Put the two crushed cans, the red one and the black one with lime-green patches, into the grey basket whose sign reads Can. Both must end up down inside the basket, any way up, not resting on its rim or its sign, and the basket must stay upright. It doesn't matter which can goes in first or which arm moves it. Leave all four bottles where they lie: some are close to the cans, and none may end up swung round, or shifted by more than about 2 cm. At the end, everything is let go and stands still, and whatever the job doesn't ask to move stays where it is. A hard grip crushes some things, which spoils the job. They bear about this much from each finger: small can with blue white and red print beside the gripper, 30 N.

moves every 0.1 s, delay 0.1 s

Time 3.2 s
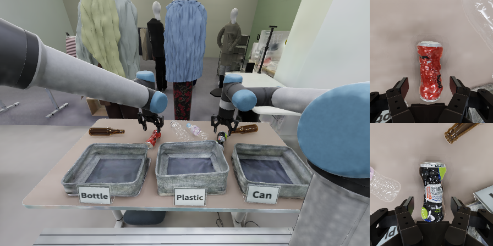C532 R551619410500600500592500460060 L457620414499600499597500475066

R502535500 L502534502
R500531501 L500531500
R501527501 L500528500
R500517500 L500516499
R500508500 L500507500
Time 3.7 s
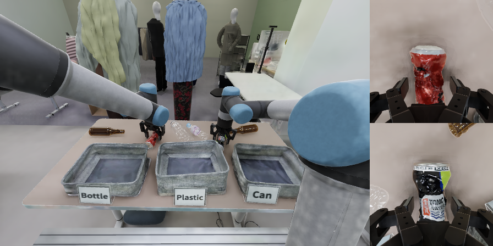C532 R552633410500600500592500460060 L457634414499600500597500475066

hold
hold
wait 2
R500500500500499500480 L500500500500500500475
R500500500500499500480 L500499500500500500475
R500500500500499500481 L500499500500500500477
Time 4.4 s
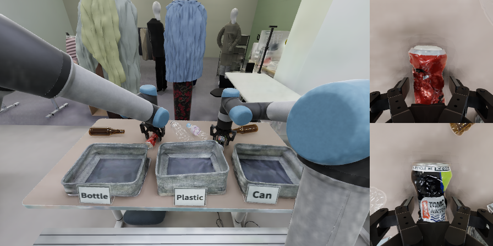C532 R552634410500600500592500460052 L458635414499600499597500475056

R500499500 L500499500500500500493
R500499500
hold
R500482501 L500482500
R500466501 L500466500
R500440501 L500440501
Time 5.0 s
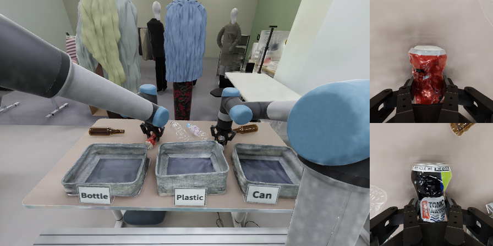C532 R552629410500600499592499461040 L457630414499600499597501475041

R500427500 L500427501
R500419500 L500420501
R500422500 L500424501
R500439500 L500441501
R500454501 L500455501
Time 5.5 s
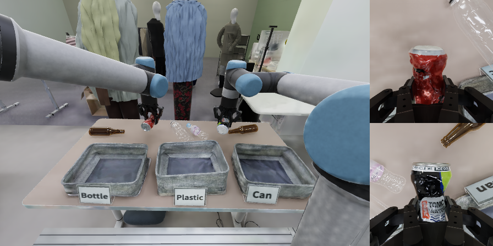C532 R552601410500600499592499461040 L457601414499600499597501475041

R500477500 L500478500
R500488500 L500489500
R500497499 L500497500
R500497500 L500498500
R500497500
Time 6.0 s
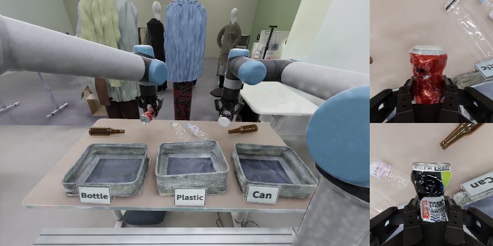C532 R552593410500600499592499461040 L458593414499600499597501475041

R500498500
R500499499
R500499500
hold
hold
hold
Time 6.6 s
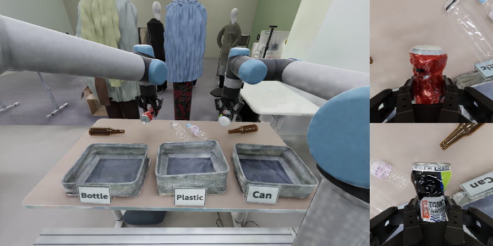C532 R552592410500600500592500461040 L458593414499600499597500475041

hold
R515501487 L508500496
R529501474 L517500493
R547500458500499500500 L529500488
R553499453 L534501486
R559499448501498500500 L538501484500501500500
R559499448 L540502484
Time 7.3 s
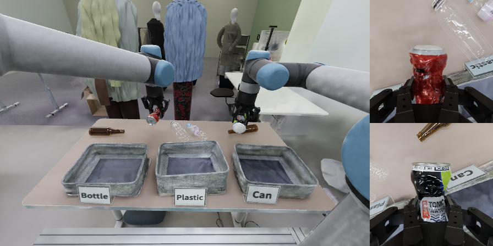C532 R568593395500600499592500462040 L467593410500600500597500475041

R559499448 L541502484
R558500448500499500500 L541503484500501500500
R558504448500498500500 L540503484
R558508448 L540503483
R547530457 L541503483500501500500
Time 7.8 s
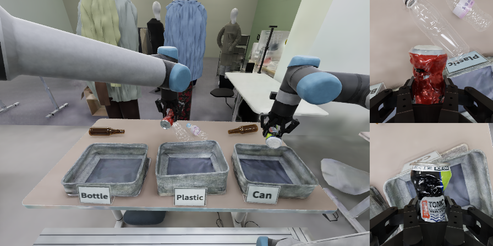C532 R594593372500600500593500464040 L485593403500600500596500473041

R536550466500499500500 L541503483
R518568483 L541503484499502500500
R509570493 L541503484
R500561500 L541503484
R500550499 L540503484500501501500
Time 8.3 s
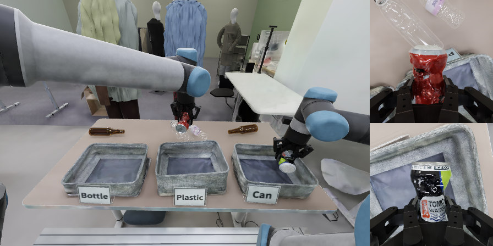C532 R606620362500600500594500466040 L505593395501600500596499471041

R500538499 L540504483
R500534499 L540504483
R500520499499500500522 L541504483
R500509499499500501522 L541503484500501501500
R500501499499500500521 L540504483
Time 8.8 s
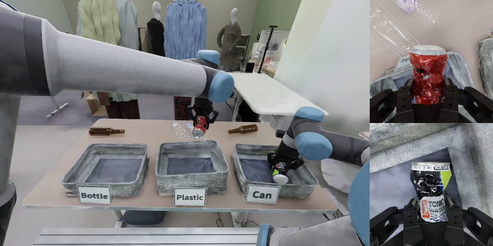C532 R606631361500600500594500466047 L521593388500600500595500470041

R500501500500500500509 L540504483500502500500
R500485500 L540504483
R500470500 L541504483
R501445500 L540504483
R502434500 L540504483499501501500
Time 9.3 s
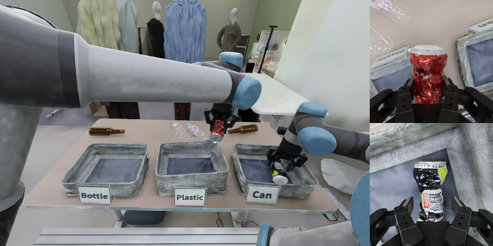C532 R606623361500600500594500466062 L540593380501600500595500468041

R511427494 L540504483
R520431487 L540504483
R537442476 L540505483500501501500
R546451470 L540504483
R552464467 L541505483500502501500
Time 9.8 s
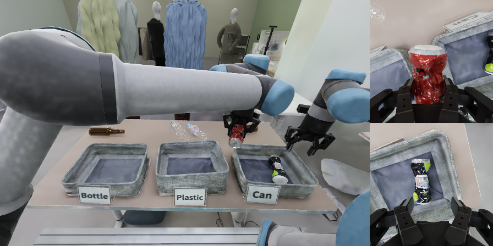C532 R615596356500600500594500466062 L556593373500600500594500467041

R550470468 L540507483
R539480475 L539513483
R529484481 L537518484
R514492491 L532524486
R506495496 L527527488
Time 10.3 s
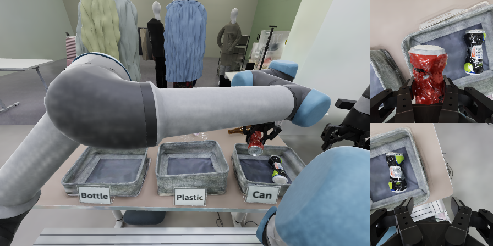C532 R633586344500600500594500466062 L573596366500600500594500466041

L519528491
L515526493
L510521496
L508518497
L505512498
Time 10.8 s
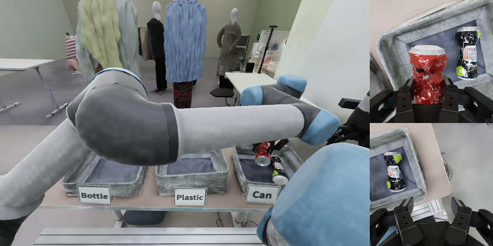C532 R634585344500600500594500466062 L580606363500600500594500466041

L502508498
L501505499
L501504499
L501503499
L500503499
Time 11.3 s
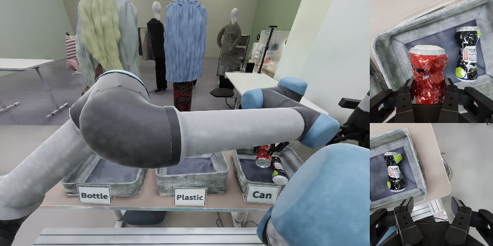C532 R634585344500600500594500466062 L581607363500600500594500466041

L500503500
hold
hold
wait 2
L500513500
L500526500
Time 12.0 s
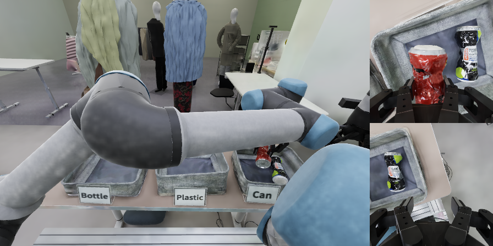C532 R634585344500600500594500466062 L581608363499600500594501466041

L500537500
L500539500
L500538500
L500537500
L499532500
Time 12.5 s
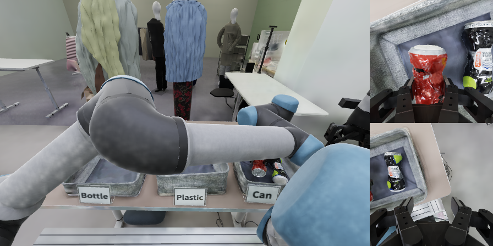C532 R634585344500600500594500466062 L582623363499600500594500466041

L499529499
L499517499500501500526
L500508500500501500526
L500502500500501500523
L500501500500500500510
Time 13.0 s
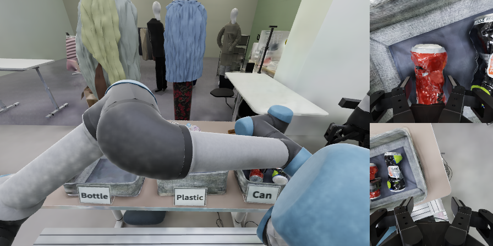C532 R634585344500600500594500466062 L581632363499600500594500465061

hold
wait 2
L499487500
L499473500
L499450500
L499436500
